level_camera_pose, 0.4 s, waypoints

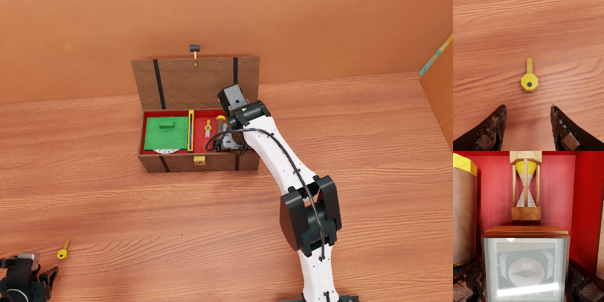R 34 792 409, -1 96 27, 100 0 2, 66. L -485 843 58, 5 76 65, 100 0 -8, 48. Camera 909, -1 90 43, 100 1 0
R509698352499596527600500502066 L379711264505576565600500492048

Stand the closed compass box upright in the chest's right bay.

R508698352499596527600501501081
